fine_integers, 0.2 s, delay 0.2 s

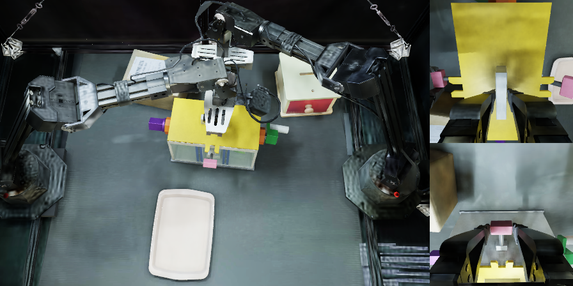R 234 -42 120, -27 3 -96, -13 -99 0, 32. L 116 -27 167, 0 0 -100, -99 11 0, 16. Camera -308 -24 1066, 37 0 -93, 0 -100 0
23368,-4201,12026,-30890,1970,4304,3224,11558,-2681,16686,-20918,23404,-19,1556

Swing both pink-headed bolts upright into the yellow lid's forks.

23368,-4201,12017,-30880,1893,4292,2942,11418,-2582,17856,-20904,23404,2,2976
